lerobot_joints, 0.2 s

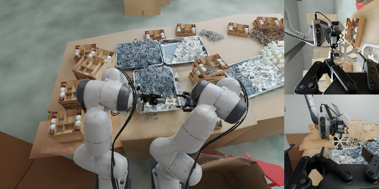R joints -40 34 -5 -118 56 72 21, 417 -252 175, 11 99 -1, 99 -11 -3, 88. L joints -18 23 7 -134 -95 96 64, 429 -170 170, -8 -99 -12, -2 12 -99, 60. Camera -154 -38 1142, 54 2 -84, 0 -100 -2
{"right_j1.pos": -40.0, "right_j2.pos": 34.1, "right_j3.pos": -4.6, "right_j4.pos": -118.3, "right_j5.pos": 55.6, "right_j6.pos": 72.2, "right_j7.pos": 21.4, "right_grip.pos": 100, "left_j1.pos": -18.4, "left_j2.pos": 22.8, "left_j3.pos": 7.3, "left_j4.pos": -134.3, "left_j5.pos": -94.9, "left_j6.pos": 95.9, "left_j7.pos": 63.6, "left_grip.pos": 68}

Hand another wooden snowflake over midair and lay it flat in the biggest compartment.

{"right_j1.pos": -39.8, "right_j2.pos": 33.1, "right_j3.pos": -4.0, "right_j4.pos": -121.0, "right_j5.pos": 57.8, "right_j6.pos": 74.0, "right_j7.pos": 19.2, "right_grip.pos": 100, "left_j1.pos": -17.6, "left_j2.pos": 26.8, "left_j3.pos": 6.1, "left_j4.pos": -130.9, "left_j5.pos": -95.1, "left_j6.pos": 91.6, "left_j7.pos": 65.0, "left_grip.pos": 22}
